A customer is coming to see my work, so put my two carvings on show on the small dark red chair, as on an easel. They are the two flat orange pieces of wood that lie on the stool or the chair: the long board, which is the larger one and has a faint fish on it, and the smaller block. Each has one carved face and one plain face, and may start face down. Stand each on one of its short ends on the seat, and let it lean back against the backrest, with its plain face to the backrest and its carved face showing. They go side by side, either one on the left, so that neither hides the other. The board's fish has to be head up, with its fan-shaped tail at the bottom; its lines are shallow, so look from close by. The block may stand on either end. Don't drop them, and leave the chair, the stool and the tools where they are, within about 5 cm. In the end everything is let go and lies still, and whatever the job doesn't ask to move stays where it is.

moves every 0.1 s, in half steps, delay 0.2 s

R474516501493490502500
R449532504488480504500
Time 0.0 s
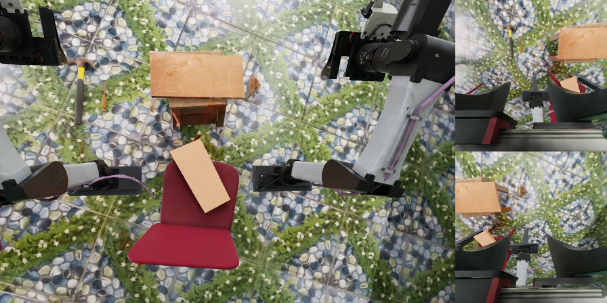C580 R589642321501587549600498500087 L412643319498588547600501503087

R434542504483476504500
R427546506483474506500
R423548504482472508500
R423544504484474509500
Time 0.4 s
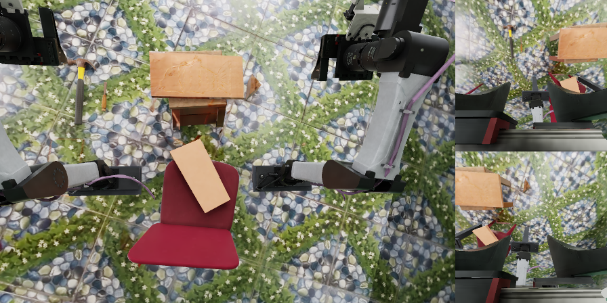C580 R581648321495591542599500512087 L412643319498588547600501503087

R421544503484474509500
R418544502483474511500
R418544500481474510500
R417544498481474510500
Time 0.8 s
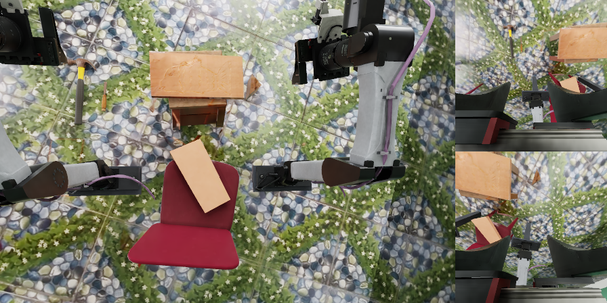C580 R569655321488594531596504527087 L412643319498588547600501503087

R414546494480474512500
R415544492480474512500
R416546489480474512500
R415546486480474512500
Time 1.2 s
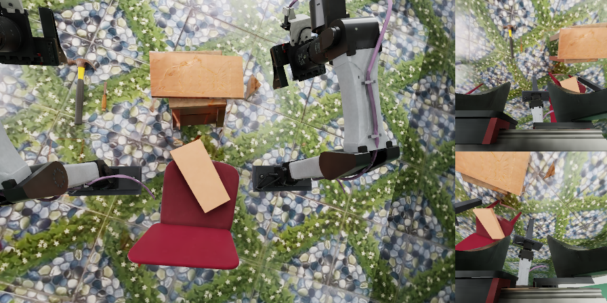C580 R557663320482597518591510540087 L412643319498588547600501503087

R416546484480474512500
R415546482480474512500
R414548479479474511500
R415550475479472511500
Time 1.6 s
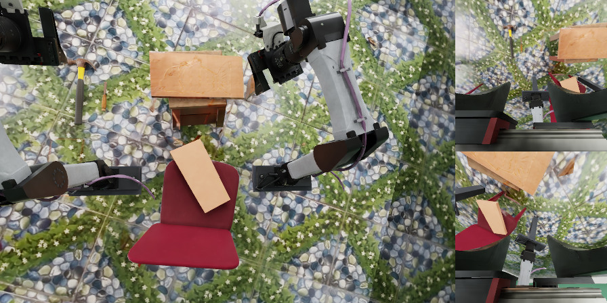C580 R545670318477597505585517551087 L412643319498588547600501503087

R416550473479472511500
R417550470479470511500
R418548468479470511500
R441532475486478509500
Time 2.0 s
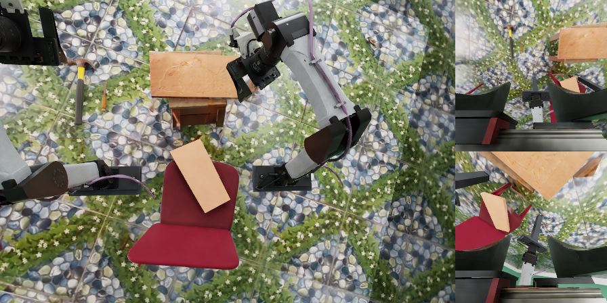C580 R533679315476597491577525559087 L412643319498588547600501503087

R441532475487478510500
R436534473485476511500
R424546464480470512500
R440534472485476511500
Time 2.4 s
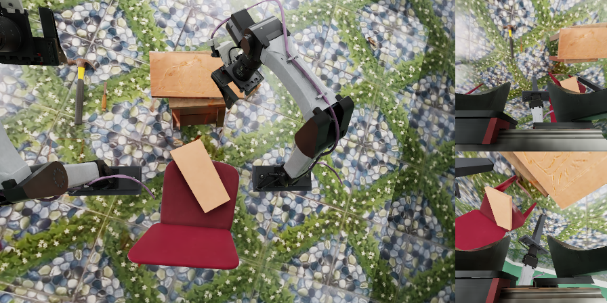C580 R525685311476595481569531565087 L412643319498588547600501503087

R439528474489478513500
R434528472488476515500
R421538465484470513500
R435528474486476514500
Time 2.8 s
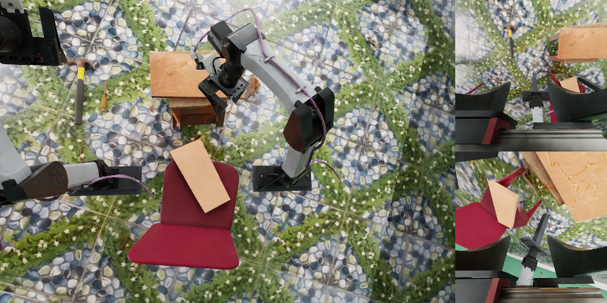C580 R517692306478593470561537570087 L412643319498588547600501503087

R433522474489478517500
R429522474491476518500
R418532463486472518500
R433526469488476515500
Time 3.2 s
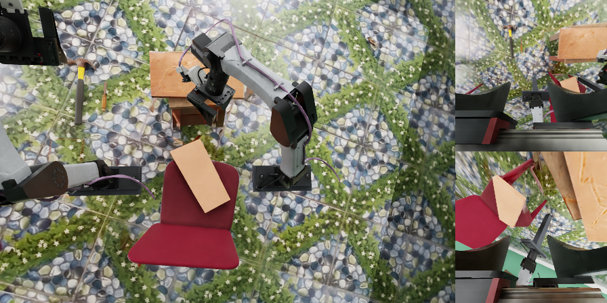C580 R510699300480590460552544573087 L412643319498588547600501503087

R435526468487478516500
R431526469488476519500
R422534459484472519500
R437526464487478516500
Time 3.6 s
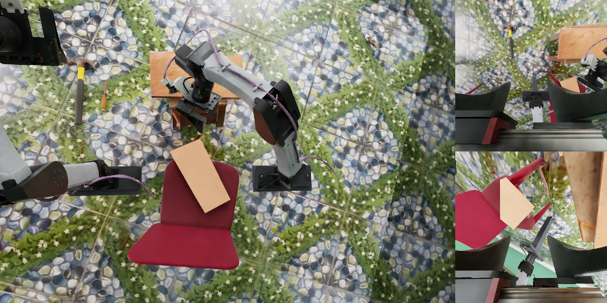C580 R501705295483586452542550575087 L412643319498588547600501503087

R441526460485478516500
R437524458485476518500
R432530454482474519500
R444526457483478515500
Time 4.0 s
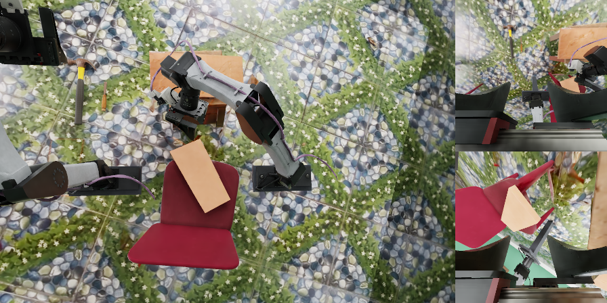C580 R493711290486582445531556576087 L412643319498588547600501503087

R453522462485482516500
R456514470487484516500
R458512471488484515500
R462514470488486515500
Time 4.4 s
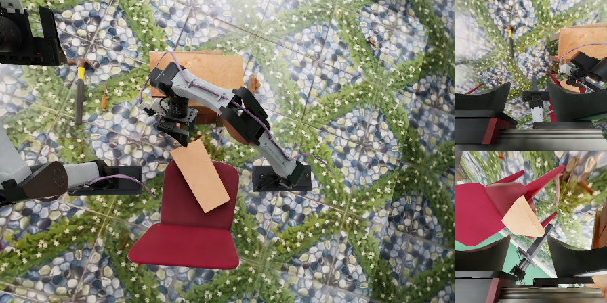C580 R488717284489578438522562575087 L412643319498588547600501503087

R465512473490488513500
R470508478490490513500
R471504480491492512500
R472504478491492512500
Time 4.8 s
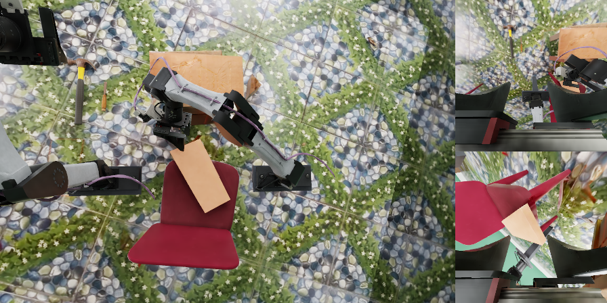C580 R484720281491576435516565574087 L412643319498588547600501503087

R472506478492492510500
R474506479492492510500
R477502482492494510500
R482500486494494509500
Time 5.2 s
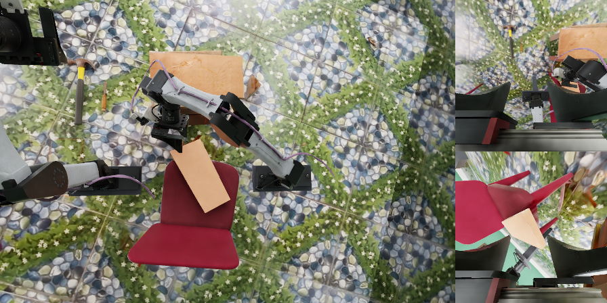C580 R483721279492574434513567573087 L412643319498588547600501503087

R483496489494496509500
R483496489494496509500
R484496487494498509500
R484498487494498509500
